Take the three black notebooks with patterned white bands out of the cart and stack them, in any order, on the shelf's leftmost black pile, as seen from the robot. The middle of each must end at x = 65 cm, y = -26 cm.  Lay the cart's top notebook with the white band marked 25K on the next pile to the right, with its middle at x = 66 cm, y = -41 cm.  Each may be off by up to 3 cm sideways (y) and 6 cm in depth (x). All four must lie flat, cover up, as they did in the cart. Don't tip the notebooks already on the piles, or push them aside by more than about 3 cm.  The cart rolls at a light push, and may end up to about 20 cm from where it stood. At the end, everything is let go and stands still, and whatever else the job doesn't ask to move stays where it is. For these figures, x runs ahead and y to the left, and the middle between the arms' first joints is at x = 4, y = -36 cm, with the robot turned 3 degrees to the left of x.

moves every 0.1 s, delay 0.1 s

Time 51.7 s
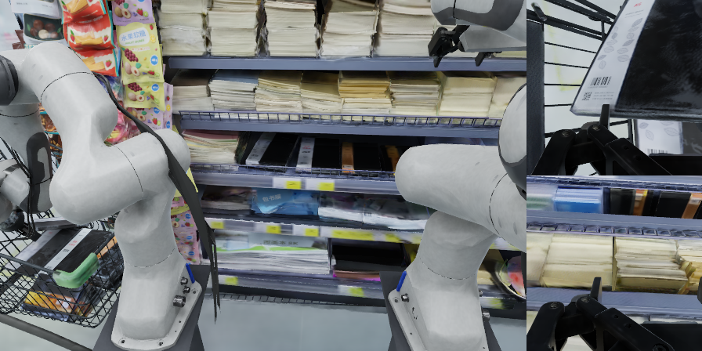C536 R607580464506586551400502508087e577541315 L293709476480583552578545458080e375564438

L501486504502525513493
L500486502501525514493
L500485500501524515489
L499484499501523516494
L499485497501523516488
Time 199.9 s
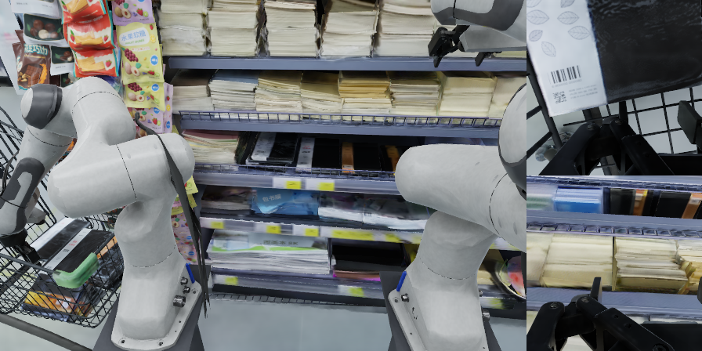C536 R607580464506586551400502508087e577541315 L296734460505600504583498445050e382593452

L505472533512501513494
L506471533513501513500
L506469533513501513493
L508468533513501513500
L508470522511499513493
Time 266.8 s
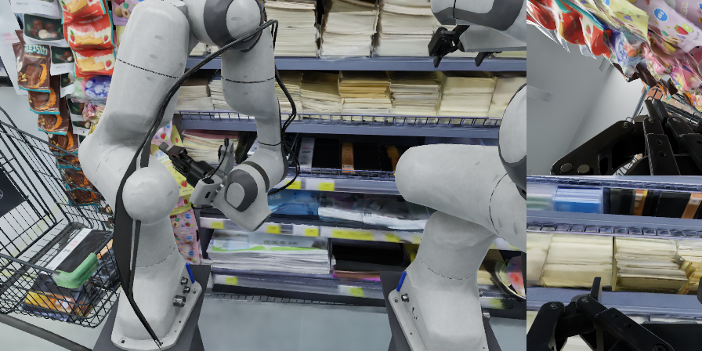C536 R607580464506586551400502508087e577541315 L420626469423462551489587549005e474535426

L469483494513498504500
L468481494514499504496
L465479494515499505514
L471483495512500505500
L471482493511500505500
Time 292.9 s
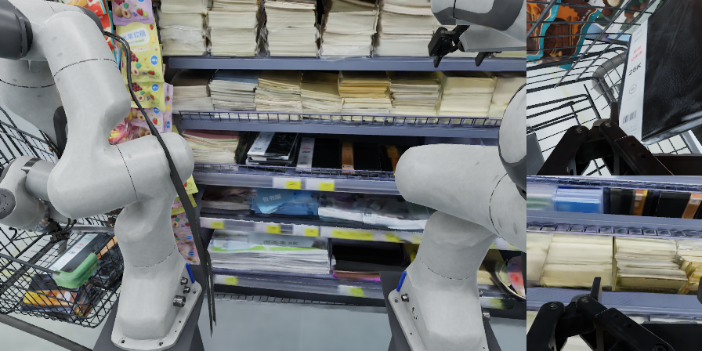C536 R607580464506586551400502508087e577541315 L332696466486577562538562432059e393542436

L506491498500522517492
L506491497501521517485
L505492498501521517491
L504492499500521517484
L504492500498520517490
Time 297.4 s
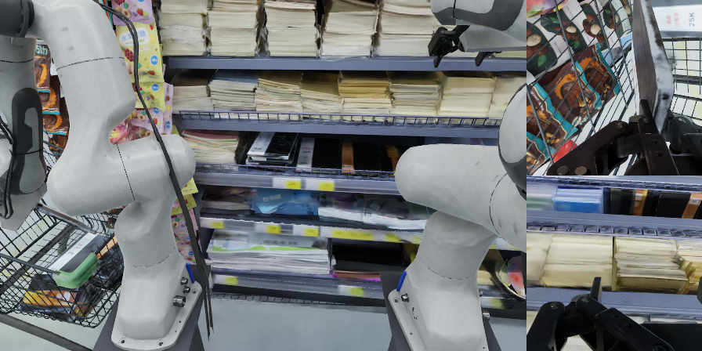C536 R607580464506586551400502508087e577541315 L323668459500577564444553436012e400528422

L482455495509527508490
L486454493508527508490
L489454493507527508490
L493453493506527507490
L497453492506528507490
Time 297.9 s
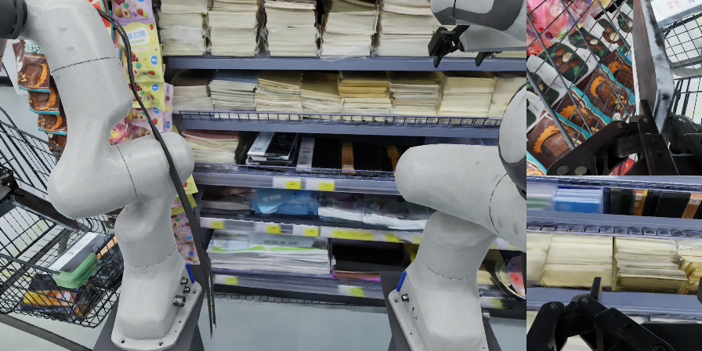C536 R607580464506586551400502508087e577541315 L319654455518573566423552464012e397527417

L501453492505528506490
L505453492505528506490
L510453493504528506490
L514453495503529506490
L518454497503529506490
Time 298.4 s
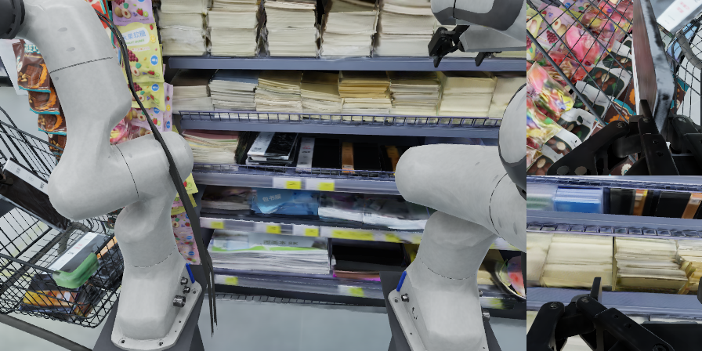C536 R607580464506586551400502508087e577541315 L322640450538573557413549495012e397525413

L521454498502529506490
L526456501502529506490
L529456503502529506490
L533458506503529506490
L536459506503529506490
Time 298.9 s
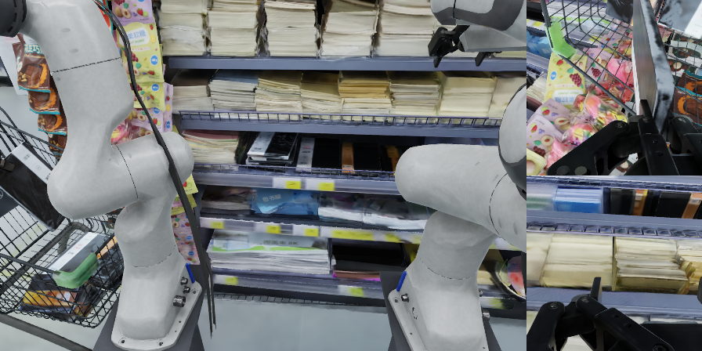C536 R607580464506586551400502508087e577541315 L332627448553576538415546526012e402522408

L539461507503529506490
L541462507504529506490
L530471507504521504490
L520480507505513503490
L511488505505506502490
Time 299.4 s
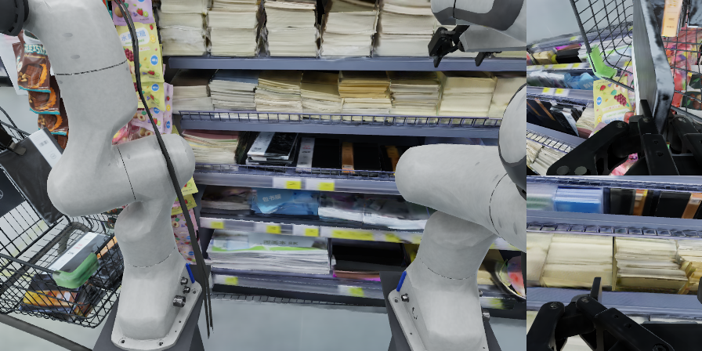C536 R607580464506586551400502508087e577541315 L343617449558578521424543549012e408518403

L507493503505504501490
L506494504504503501490
L505494504504503501490
L504494504503502501490
L503495503
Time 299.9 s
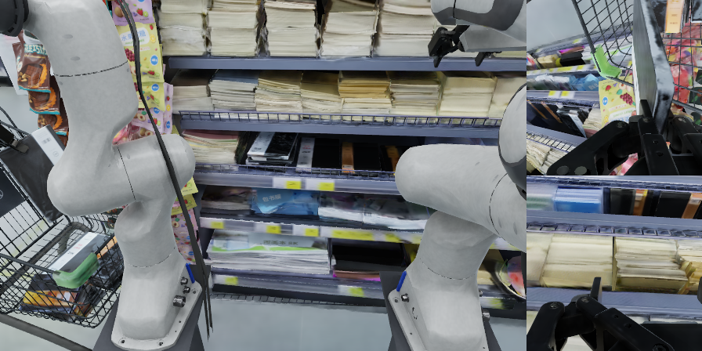C536 R607580464506586551400502508087e577541315 L344616450559578521426541553012e409517402

L501497502
hold
hold
L498502499
L498502500
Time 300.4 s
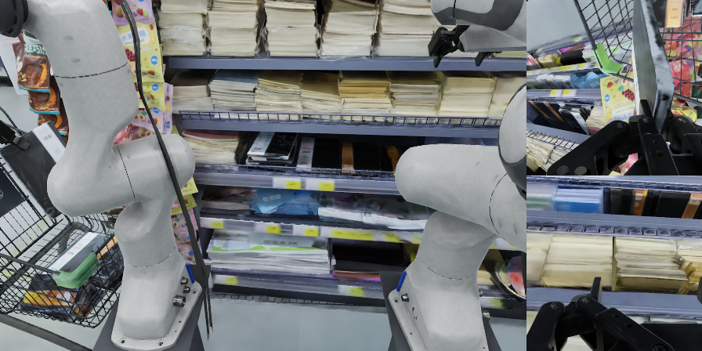C536 R607580464506586551400502508087e577541315 L345615450559578522426540554012e410517400

L498502500
L498502501
L498502501
L498502501
L498502501
L498502500
L512495500500508502490
L526488500500516503490
L526487501501515502490
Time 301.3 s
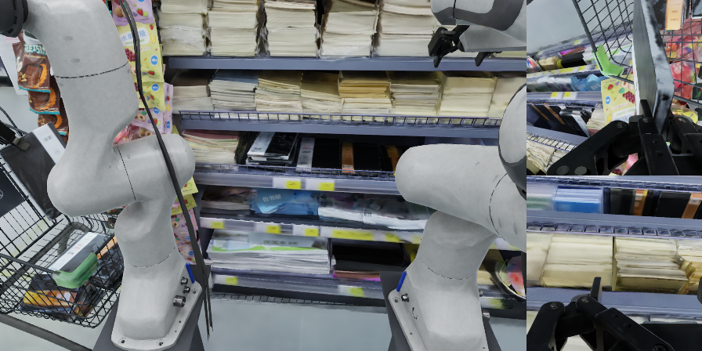C536 R607580464506586551400502508087e577541315 L346615449558579518428540558012e411516399

L536482501502518502490
L542480497502521502490
L538482495502517501490
L543481493502519501490
L547482491503521501490
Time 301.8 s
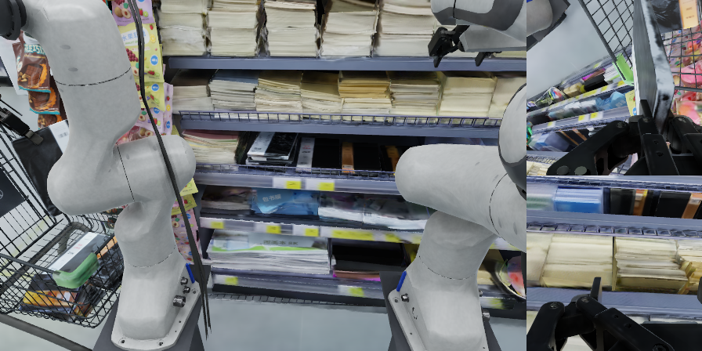C536 R607580464506586551400502508087e577541315 L357611450557582505441536572012e416515393

L541485491502518500490
L544485491503519500490
L547485489503521501490
L540487489502518501490
L544487489502520502490
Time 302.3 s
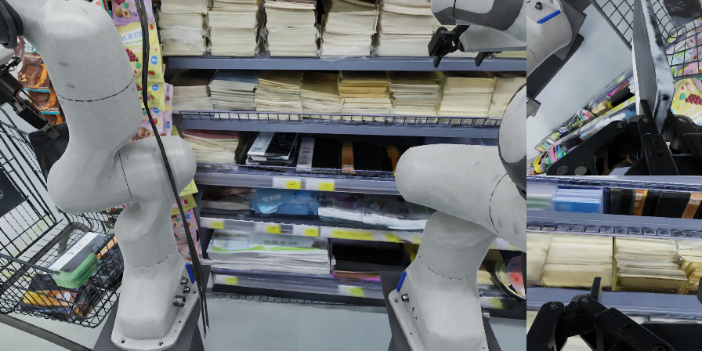C536 R607580464506586551400502508087e577541315 L370607449554584493460533585012e422514383

L547488487502522502490
L540490488502518501490
L543490488502519502490
L545490486503521503490
L538491487502518502490
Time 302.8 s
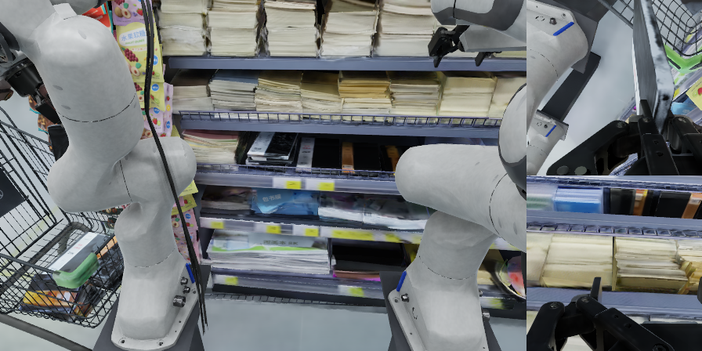C536 R607580464506586551400502508087e577541315 L384604447547587483480530593012e428514372

L541491486503520503490
L544492485503522504490
L537493487503518503490
L540494487503519503490
L543494486504521504490
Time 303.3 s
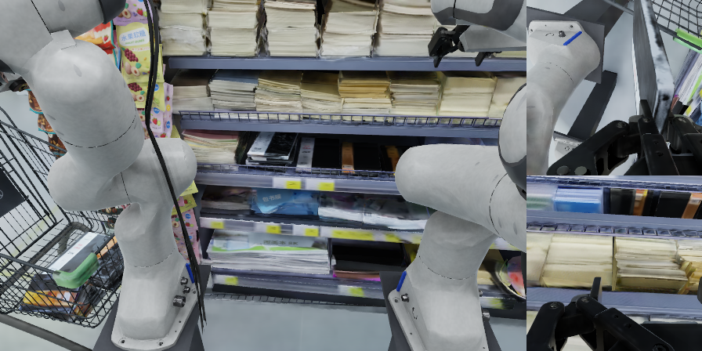C536 R607580464506586551400502508087e577541315 L397602445536590476500525597012e433517361

L535495487503518503490e499515464
L539496486503520504490e497518461
L541497485504522504490
L534497487503518503490
L537499486503520504490
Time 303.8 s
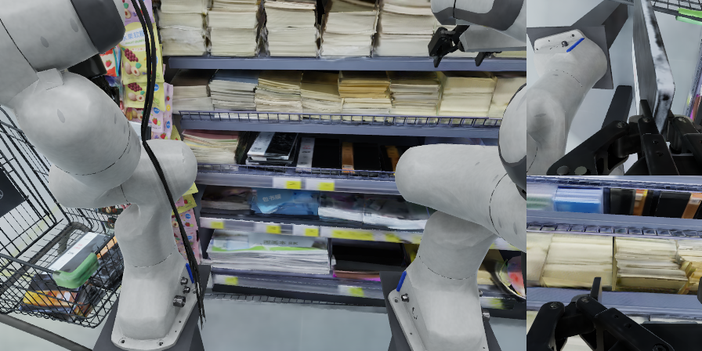C536 R607580464506586551400502508087e577541315 L411602443524593474522521595012e434522350

L539500486504522505490
L531500488502518504490
L533502488503520505490
L536504489503522505490
L540507489503526507490
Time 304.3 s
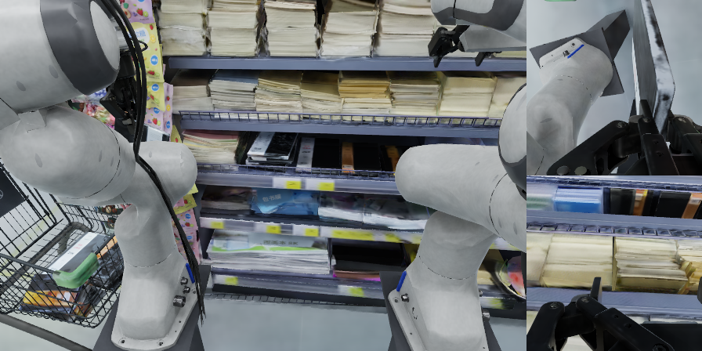C536 R607580464506586551400502508087e577541315 L423603440511596473542520589012e433527341

L543510491503528508490
L542512493503529508490
L541514495503529508490e474509492
L540516496503528507490e474504498
L539517497502528508490
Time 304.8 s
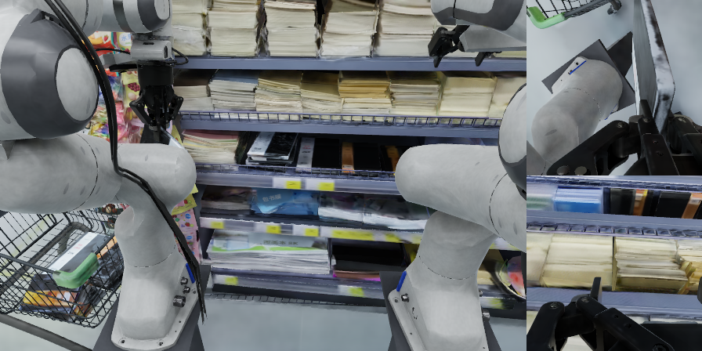C536 R607580464506586551400502508087e577541315 L437607438489596476566525571012e428531337

L537518498501529508490
L536518499501529508490
L536518501500529509490
L536519502499528509490
L538519503499529509490
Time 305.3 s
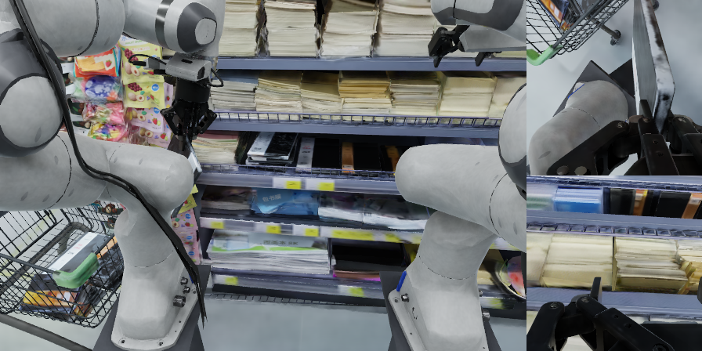C536 R607580464506586551400502508087e577541315 L450614437471595487583532546012e422530339

L539520504499529510490
L540520507499529510490
L542520509499529510490
L544519513499529509490
L546518516499528509490
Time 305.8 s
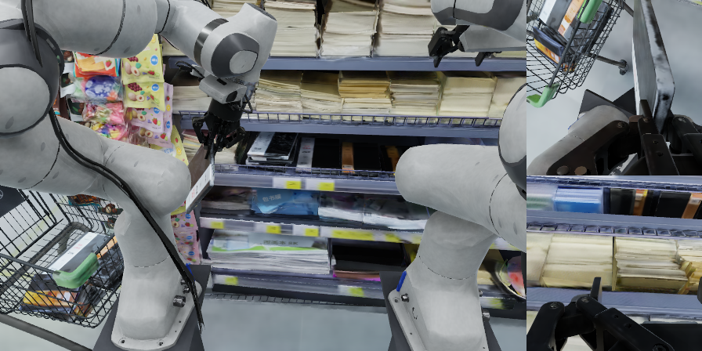C536 R607580464506586551400502508087e577541315 L463621440457590503589542517012e423525347

L536512513498521506490
L536513517498521507490
L536514523499522508490e525479549
L534515527500524511490
L532517528499525513490
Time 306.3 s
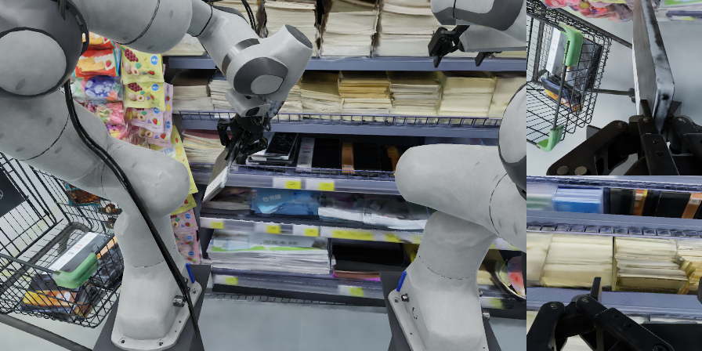C536 R607580464506586551400502508087e577541315 L474626448451585519586551493012e429519358

L524514519498518510490
L519514518498517512490
L514512519498516512490
L512508517499513511490
L511508516499513511490
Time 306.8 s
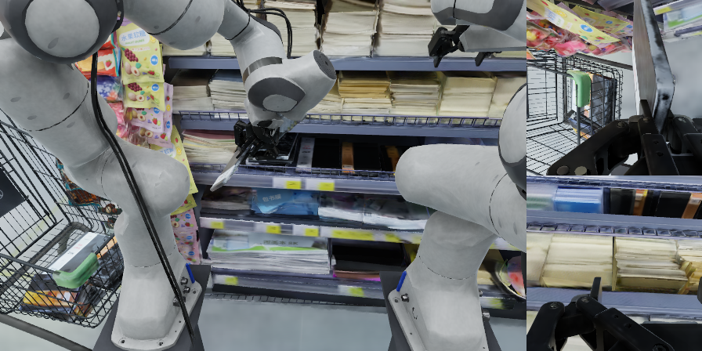C536 R607580464506586551400502508087e577541315 L479631455445577533573564475012e436515370

L509507515499513511490
L508507514500512510490
L507505511499509508490
L507504510499509508490
L507503510500509508490
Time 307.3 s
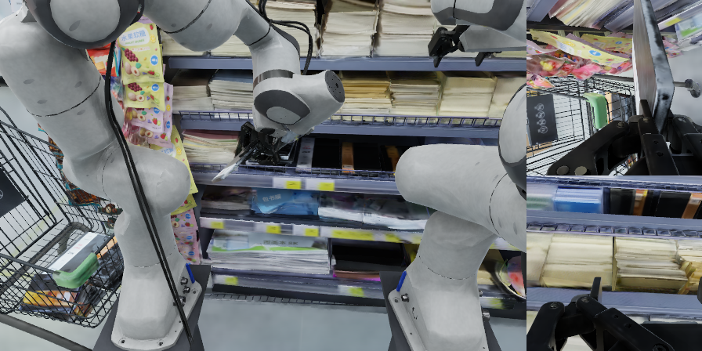C536 R607580464506586551400502508087e577541315 L480633459442570542561572466012e441514376

L507503511500510509490
L506503510500510510490
L505502508500507507490
L504501505499504505490
L502499503499501503490
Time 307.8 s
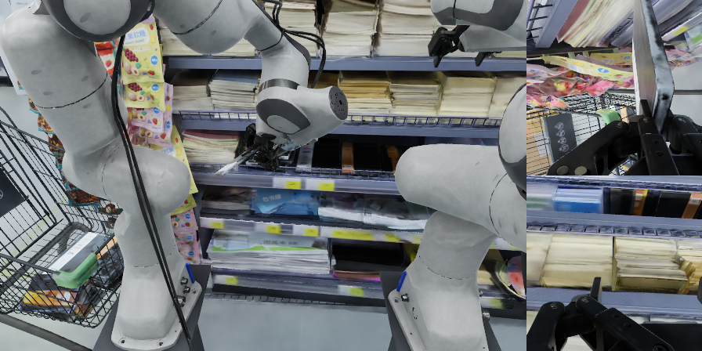C536 R607580464506586551400502508087e577541315 L482635462442564550551577460012e443514380

L502498503
L502497503
L502497503
L501497502
L500498501
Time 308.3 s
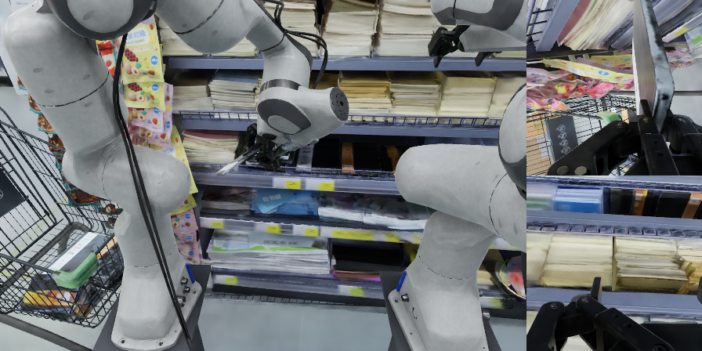C536 R607580464506586551400502508087e577541315 L482635462442564550550577460012e444514381

hold
hold
hold
L503501505502507505490
L506502510503514510490
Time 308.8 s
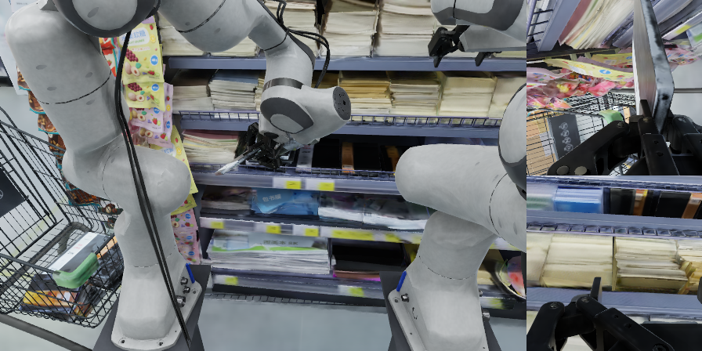C536 R607580464506586551400502508087e577541315 L482634463440563550548578459012e445514383

L513504513504519513490
L517507513504521514490
L524508513504522514490
L530509513504522513490
L538509512504522511490
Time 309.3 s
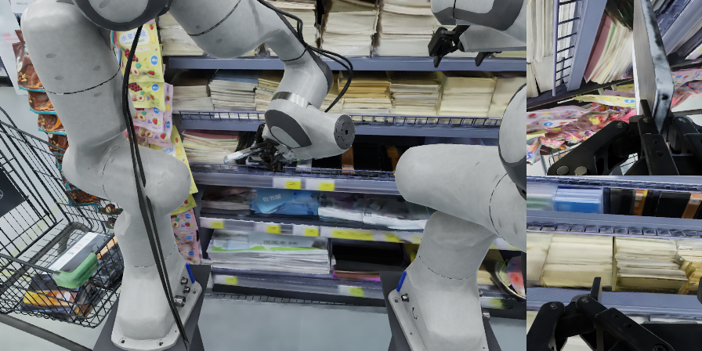C536 R607580464506586551400502508087e577541315 L489635470447548570519587455012e449515390

L544509510504521509490
L537509506503516506490
L538509504503514505490
L540509504503513503490
L545510504504513503490
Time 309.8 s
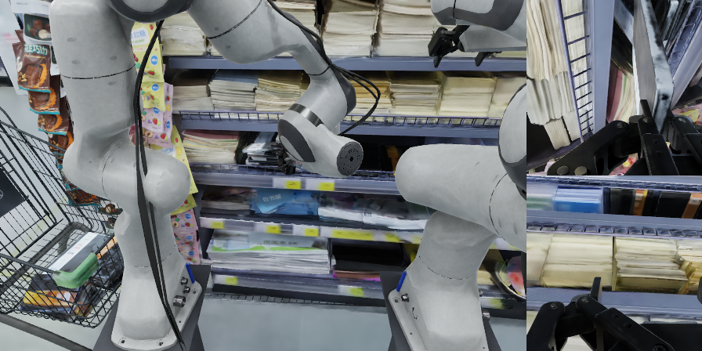C536 R607580464506586551400502508087e577541315 L504636474462540583500590457012e455517401

L535510501503510502490
L535512501502508501490
L537514503502506500490
L542514505502506499490
L535514504502505499490
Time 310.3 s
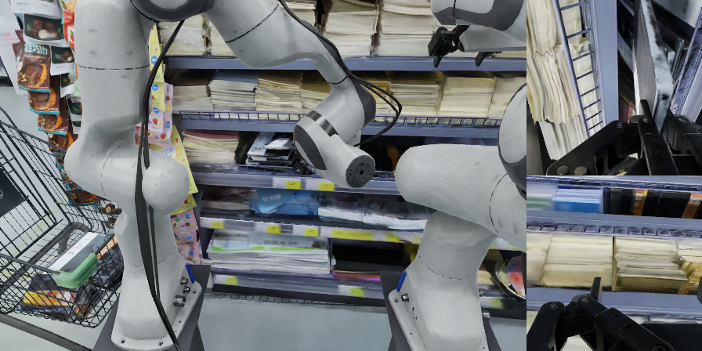C536 R607580464506586551400502508087e577541315 L520637477472535589492592461012e462522410

L534518507
L534522510501500499490
L537524514502499499490
L531523511
L526530514501495501490
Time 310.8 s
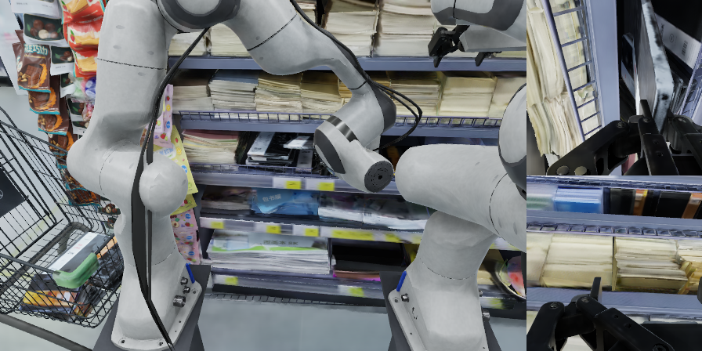C536 R607580464506586551400502508087e577541315 L533641482475534591492593463012e470530420

L522535518502493502490
L522539522502491502490
L518536518502492502490
L514534523502495501490
L511530529504497500490
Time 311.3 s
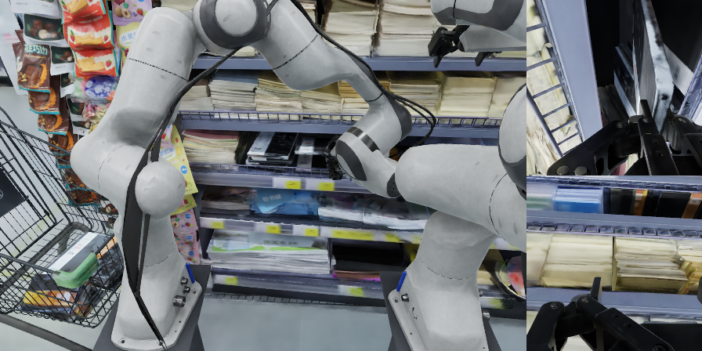C536 R607580464506586551400502508087e577541315 L540652490466531589494593465012e480543430

L509527535505499500490
L506522530505499500490
L506519526505500499490
L507515522504500499490
L508511519504501499490
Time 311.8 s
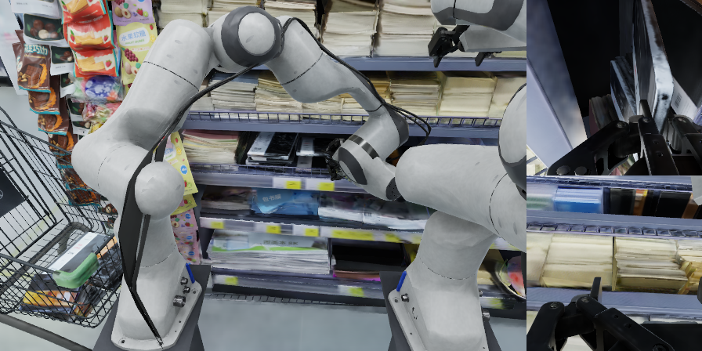C536 R607580464506586551400502508087e577541315 L541660504465527590494595469012e484552435

L507509516503501499490
L506509512
L506508509
L506508507
L506508506501502499490
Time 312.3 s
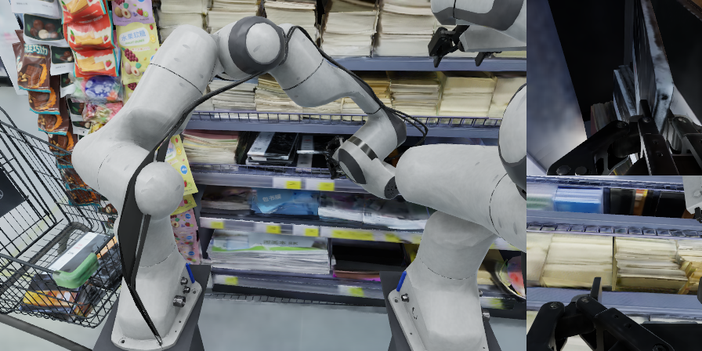C536 R607580464506586551400502508087e577541315 L542661510464524590495596472012e486557437

L506508506
L506509506
L505509505
L505508502
L505507499
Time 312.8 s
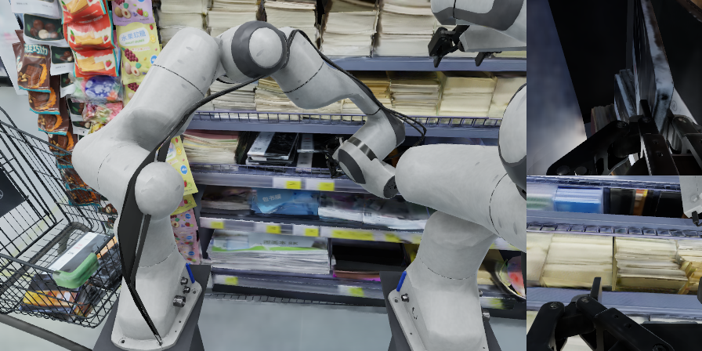C536 R607580464506586551400502508087e577541315 L542662513464523590495596473012e486559438

L506506498
L506505497499503500490
L505505497
L503504497
L501503498
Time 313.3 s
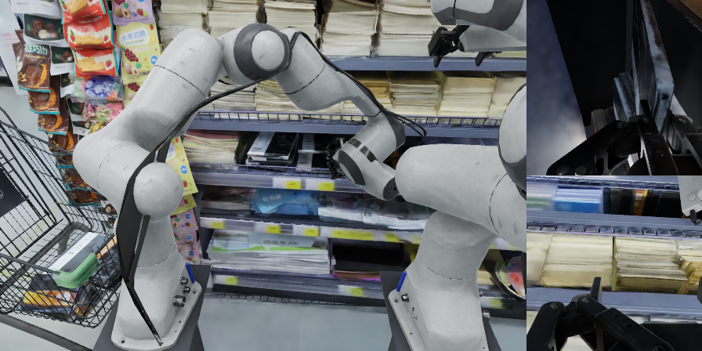C536 R607580464506586551400502508087e577541315 L543663513465523591494596474012e487559437

L500502498
hold
hold
hold
L498499499
